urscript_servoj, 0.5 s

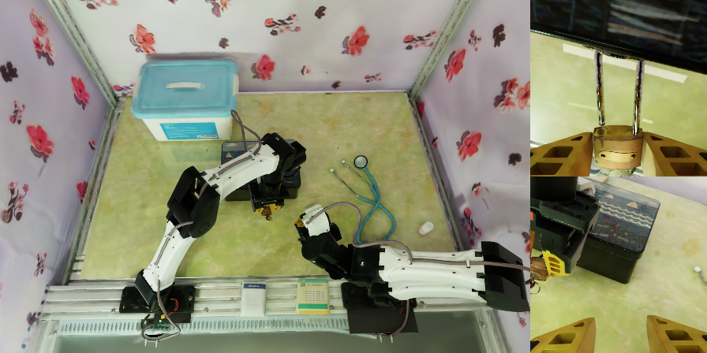R joints 75 51 21 -11 50 23, 186 -113 127, 86 27 -44, 37 -91 19, 32. L joints -49 129 113 -88 5 -62, 236 3 76, -23 11 -97, 20 -97 -16, 29. Camera -152 11 960, 49 -1 -87, -2 -100 0
servoj([1.3130, 0.8953, 0.3630, -0.1995, 0.8785, 0.4055]) # right
rq_move(166) # right
servoj([-0.8612, 2.2444, 1.9780, -1.5277, 0.0946, -1.0735]) # left
rq_move(175) # left

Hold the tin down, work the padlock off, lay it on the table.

servoj([0.7435, 0.7374, 0.4621, -0.4812, 0.1487, 0.2788]) # right
rq_move(164) # right
servoj([-0.9254, 2.2773, 1.9953, -1.5199, -0.0856, -1.1612]) # left
rq_move(255) # left
